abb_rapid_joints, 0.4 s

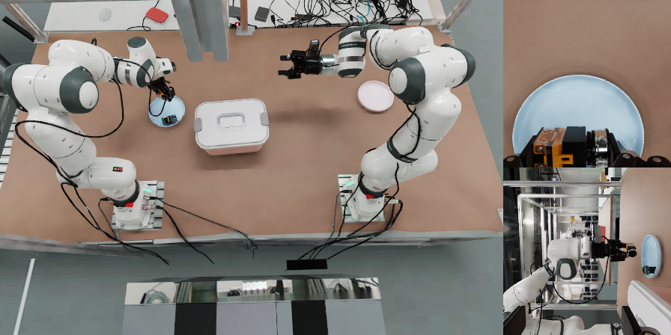R joints 6 13 9 -132 102 101 -57, 477 -142 301, 2 100 0, -1 0 -100, 89. L joints -3 9 -10 -139 2 147 10, 477 401 101, 0 0 -100, -44 -90 0, 65. Camera -319 6 1259, 33 -1 -94, -4 -100 0
T_ROB_R: MoveAbsJ [5.8,12.9,9.2,-132.3,101.5,100.5,-57.0], vmax, fine, tool0;
T_ROB_R: g_MoveTo 88.5;
T_ROB_L: MoveAbsJ [-3.1,9.1,-10.4,-138.6,2.1,147.1,9.6], vmax, fine, tool0;
T_ROB_L: g_MoveTo 65.2;

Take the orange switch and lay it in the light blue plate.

T_ROB_R: g_MoveTo 88.9;
T_ROB_L: MoveAbsJ [-3.2,10.2,-10.2,-139.1,2.5,148.5,9.3], vmax, fine, tool0;
T_ROB_L: g_MoveTo 25.5;
